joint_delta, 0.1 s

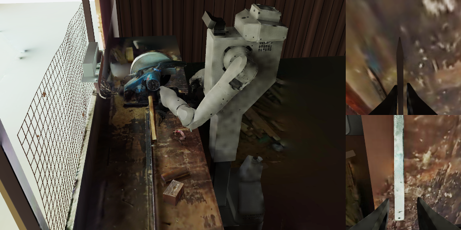R joints 41 -40 10 136 68 -34 77, 202 -250 88, 14 -3 -99, 99 0 14, 33. L joints 36 -3 -79 -70 -51 48 83, 388 -250 11, -1 3 -100, -92 40 2, 11. Camera 515 1646 1337, -9 -82 -56, -99 10 0

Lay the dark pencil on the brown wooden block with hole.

R500500500500500500500501 L495502500499499500485491
